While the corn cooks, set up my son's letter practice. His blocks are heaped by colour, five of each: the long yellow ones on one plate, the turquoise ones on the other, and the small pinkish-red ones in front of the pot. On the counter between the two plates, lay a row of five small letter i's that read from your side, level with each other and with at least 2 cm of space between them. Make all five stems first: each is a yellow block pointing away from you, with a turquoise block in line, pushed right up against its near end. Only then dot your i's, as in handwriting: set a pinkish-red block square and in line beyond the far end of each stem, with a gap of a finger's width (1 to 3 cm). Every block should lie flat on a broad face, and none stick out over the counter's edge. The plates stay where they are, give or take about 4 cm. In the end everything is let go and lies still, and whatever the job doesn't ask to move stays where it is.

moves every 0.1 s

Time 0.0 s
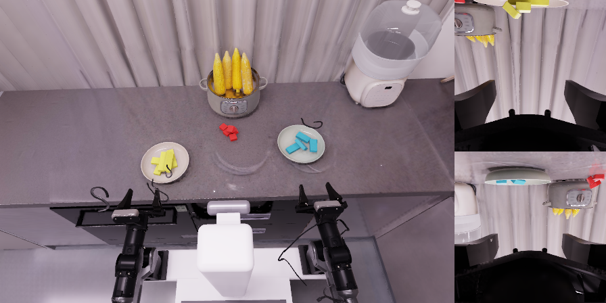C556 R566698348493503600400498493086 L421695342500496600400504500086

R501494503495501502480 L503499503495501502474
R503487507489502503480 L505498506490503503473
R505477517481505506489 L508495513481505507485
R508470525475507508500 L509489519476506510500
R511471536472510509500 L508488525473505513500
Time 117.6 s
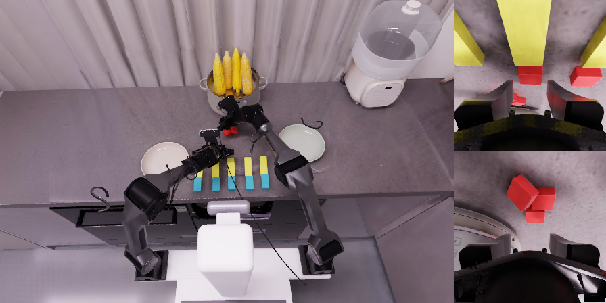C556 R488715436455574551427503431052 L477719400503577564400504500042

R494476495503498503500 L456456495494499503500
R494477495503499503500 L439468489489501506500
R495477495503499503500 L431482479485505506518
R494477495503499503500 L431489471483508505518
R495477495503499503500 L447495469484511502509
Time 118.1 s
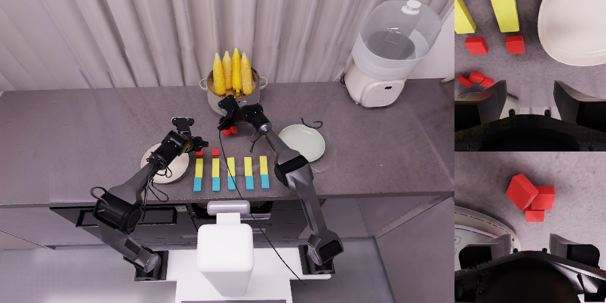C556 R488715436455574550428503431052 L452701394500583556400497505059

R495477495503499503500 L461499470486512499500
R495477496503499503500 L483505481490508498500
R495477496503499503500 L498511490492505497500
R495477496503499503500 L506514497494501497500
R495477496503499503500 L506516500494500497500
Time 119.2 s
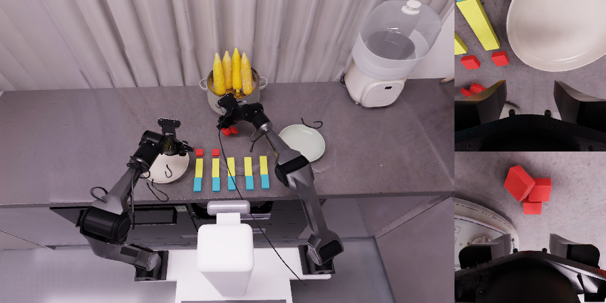C556 R487711435454572551428503431052 L443698387504587550401496515059

R498492498 L507514502495499496500
R499493499 L507514502495499496500
R499493499 L507514502495499497500
R499493499 L507514502495499497500
R499494499 L507514502495499496500
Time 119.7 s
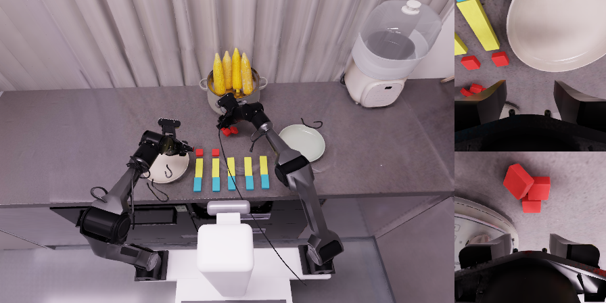C556 R487711435454572551428503431052 L443698387504587550401496515059

R499495499 L506514502496499496500
R499495499 L506514502496499497500
R499495499 L507514502496499496500
R500495499 L507513503496499496500
R500495499 L507513503496499496500
R500495500 L507513503496499497500
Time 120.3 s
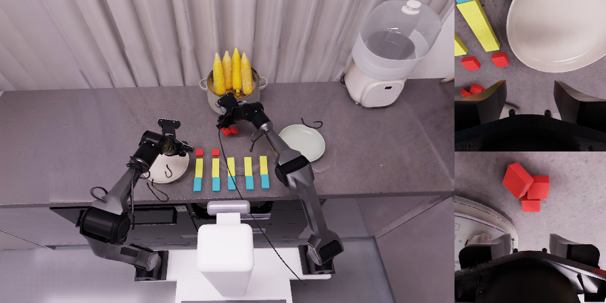C556 R487710435453572551428503431052 L443698386504587549401496515059

R500496499 L507513503496499497500
R499497499 L506513503496499496500
R500497500 L507513503496499496500
R500497500 L507513503496499496500
R499512499499499499500 L507513503496499496500
R499527500496499498500 L507513503496499496500
R500544499494499497500 L507513503496499496500
R500558499492499497500 L507513503496499496500
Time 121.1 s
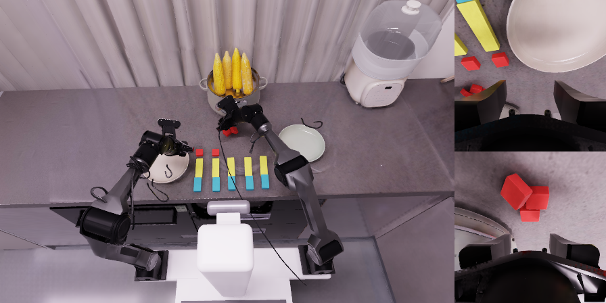C556 R487717434454575548429502430052 L443698386504587549401496515059

R500553500494500497500 L507513503496499497500
R500542501497500499500 L506512503496499497500
R500522501499500500460 L504510503497500498500
R499509501501500500460 L504508503
R500510499499500500464 L504507503
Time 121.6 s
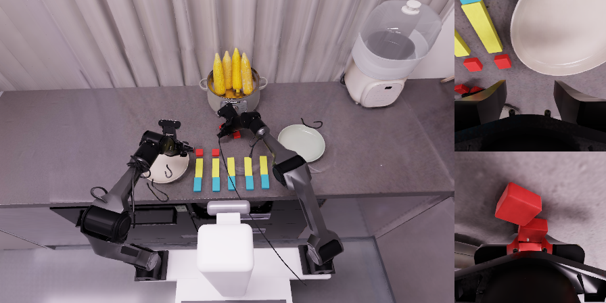C556 R487727435455576546429501430029 L444699386505588548401499514059

R501510498498500499472 L504507503
R501510498498500499472 L503507503
R501510498498500499472 L503507503
R501510498 L504507503
R501510498 L504507503
R501500498 L503507503
R501490498 L503507503
R501472498501500501490 L504507503
R501455500505500503490 L504507503
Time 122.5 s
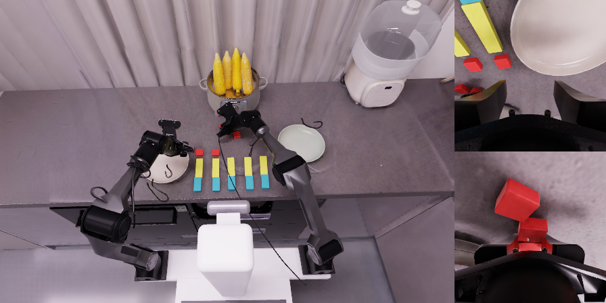C556 R487725434455577545429500429029 L444699386506588548401499514059

R501451501507500503490 L504507503
R502449501508501504490 L503507503
R502462501506501503490 L503507503
R503477501504501502490 L503506503
R503488502 L503504503
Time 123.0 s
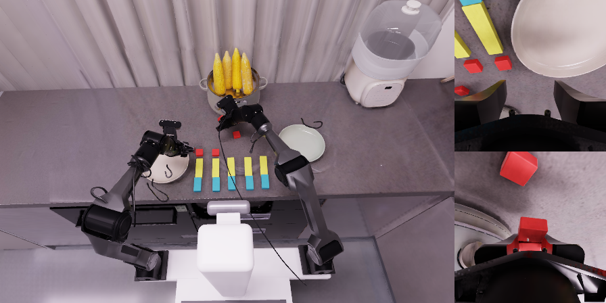C556 R486713434452573549430502429029 L444700386506588547401499514059

R503491502 L502504503
R503490502 L502503503
R503490502 L502503503
R503490502 L502503502
R503491502 L502503502
R503490502 L502503502
R502491502 L502503502
R503492502 L502503503
R503492502 L502503502
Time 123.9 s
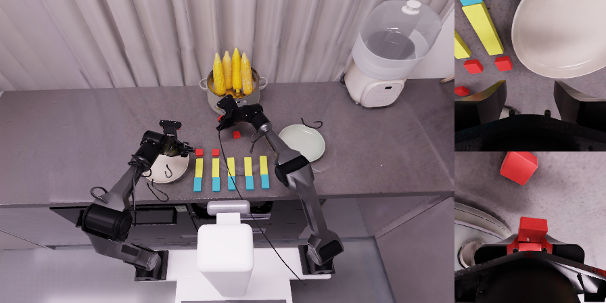C556 R486713434452573549430502429029 L444701387506588546401499514060

R503492502 L502502502
R503492502 L501501502
R503493502
R503493502
R502494502
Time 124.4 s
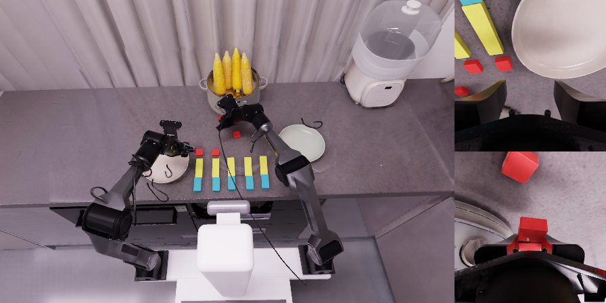C556 R486712434452572550430502429029 L445701387506588546401499514060

R501495502
R501496502
R502496502
R501496502
R501496502
R502496502
R501496501
R501496502
R496503495500501500490
R490510489499501499490
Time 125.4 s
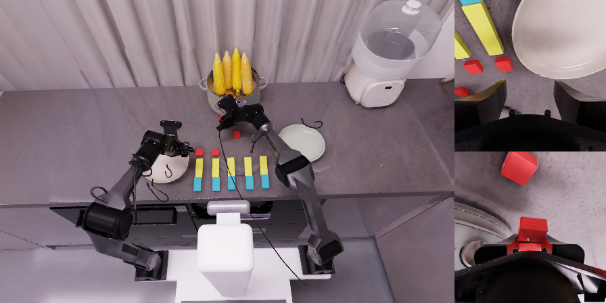C556 R487713433453573549429502430029 L445701387506589546401500514060

R484517483498502499490
R481520479498501499490
R482520479
R484519482500500499490
R492515492
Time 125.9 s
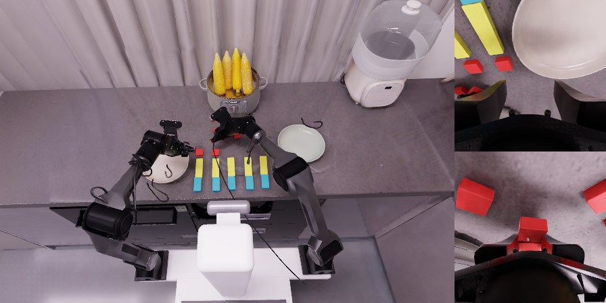C556 R481723424455576546429500430029 L445701387506588546401500514060

R496512498
R499511501
R499510502
R499507502502501500514
R498503501502500500513
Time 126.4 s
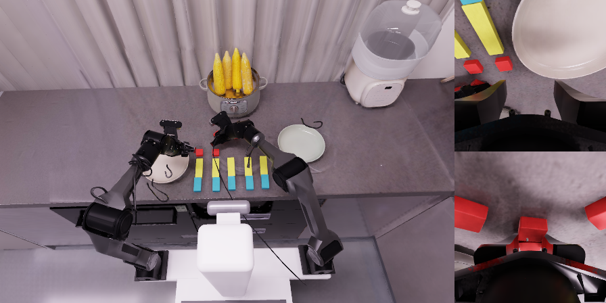C556 R481727424456576547428501431035 L445701387506588546401500514060

R497501501501500500511
R497501500
R498501500
R498500500
R498500501
R498500501
R498500501
R495500504
R491499508500499499500
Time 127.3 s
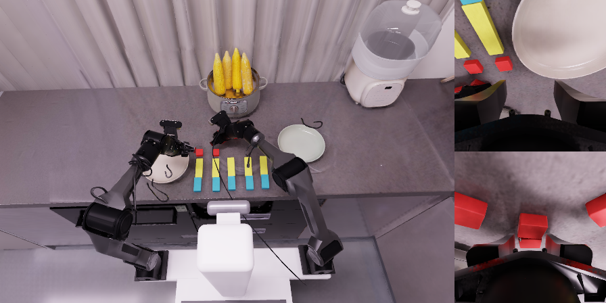C556 R480726425455575548428501431041 L445701387506588546401500514060

R490504509
R492512507498499497500
R496514503498500497460
R498511501498500497460
R499507499499500498473
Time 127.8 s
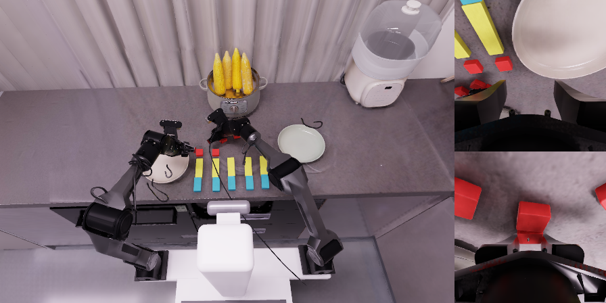C556 R477726428456576548428501431029 L445701387506588546401500514060

R500507499499500498473
R500507499499499498473
R500507498
R500507498
R501495498
